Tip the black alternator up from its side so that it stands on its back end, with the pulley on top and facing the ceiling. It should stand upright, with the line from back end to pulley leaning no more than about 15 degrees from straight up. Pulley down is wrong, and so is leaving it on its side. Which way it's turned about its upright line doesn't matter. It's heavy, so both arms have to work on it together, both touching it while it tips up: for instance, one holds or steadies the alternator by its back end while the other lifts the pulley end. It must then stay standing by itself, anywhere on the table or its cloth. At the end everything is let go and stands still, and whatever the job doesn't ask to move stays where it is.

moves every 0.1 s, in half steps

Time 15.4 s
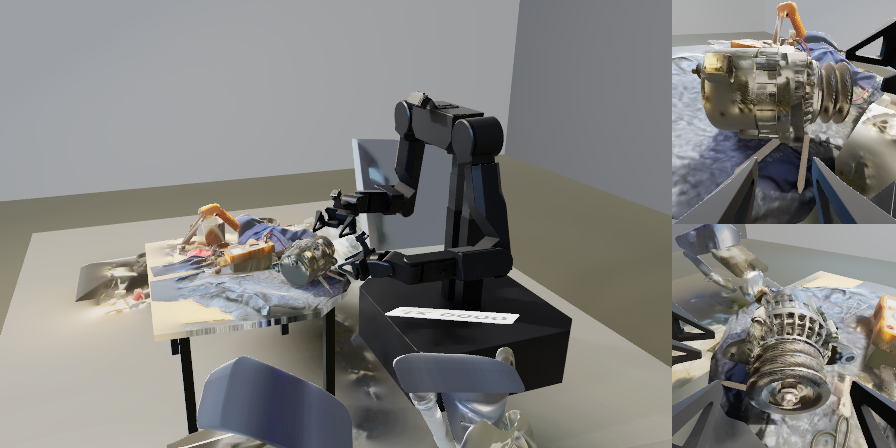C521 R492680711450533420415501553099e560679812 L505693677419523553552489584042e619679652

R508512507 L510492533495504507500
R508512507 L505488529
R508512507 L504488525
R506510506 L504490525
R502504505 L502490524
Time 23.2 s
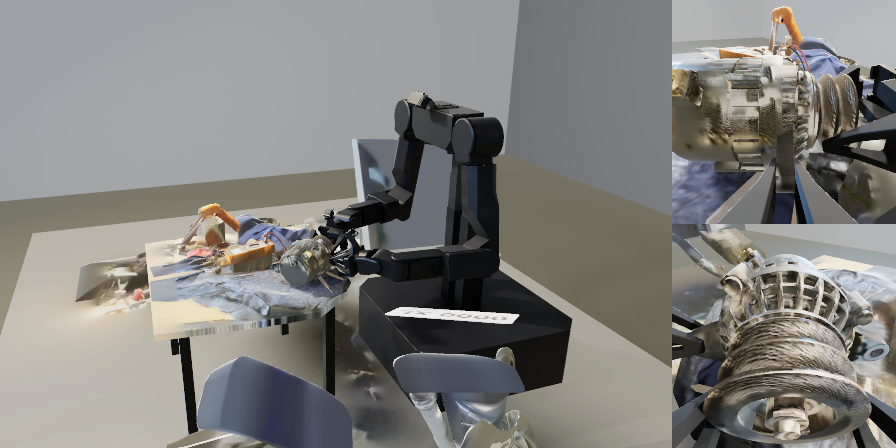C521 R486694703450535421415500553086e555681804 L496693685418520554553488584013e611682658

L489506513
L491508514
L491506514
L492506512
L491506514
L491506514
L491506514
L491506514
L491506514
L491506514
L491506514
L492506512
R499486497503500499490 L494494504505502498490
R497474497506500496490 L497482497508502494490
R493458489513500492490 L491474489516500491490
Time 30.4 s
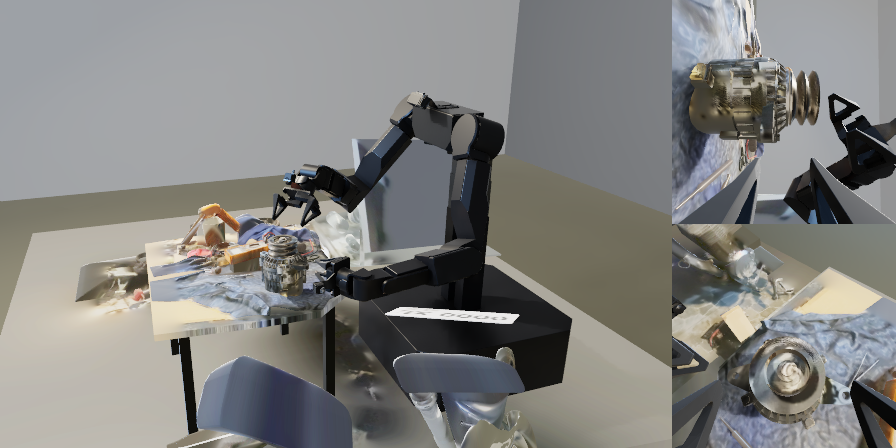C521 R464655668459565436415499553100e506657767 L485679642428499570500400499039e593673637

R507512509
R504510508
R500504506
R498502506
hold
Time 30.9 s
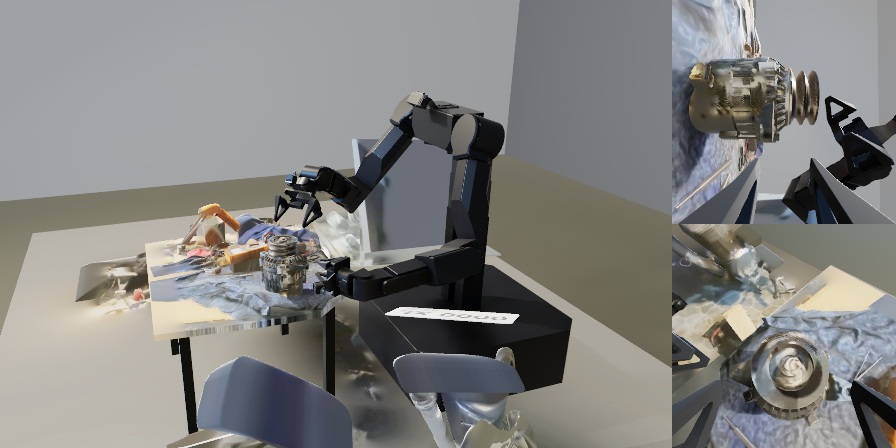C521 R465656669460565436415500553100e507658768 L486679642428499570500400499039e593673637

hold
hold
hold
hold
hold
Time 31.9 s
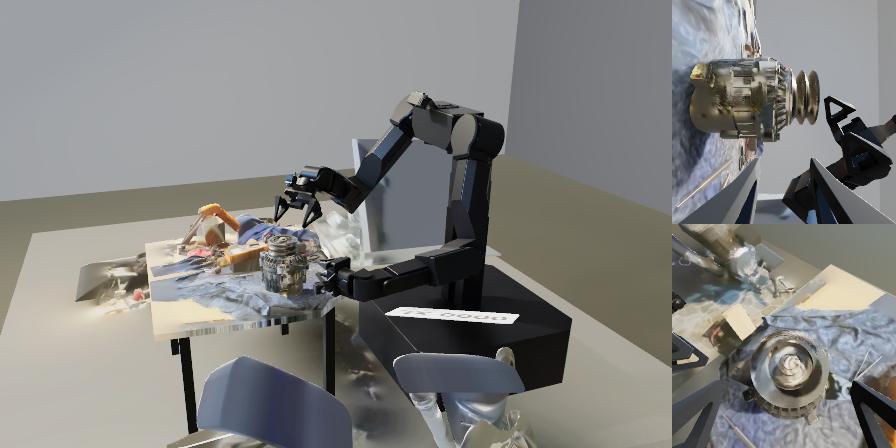C521 R465656669460565436415500553100e507658768 L486679642428499570500400499039e593673637

hold
hold
hold
hold
hold
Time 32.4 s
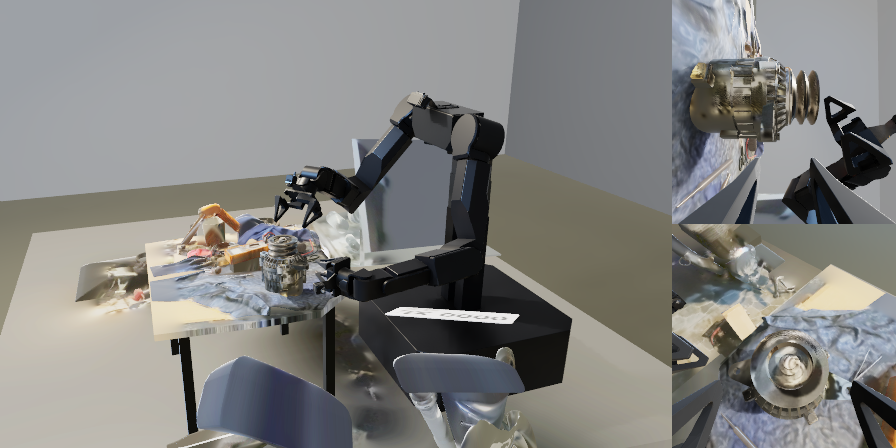C521 R465656669460565436415500553100e507658768 L486679642428499570500400499039e593673637

done
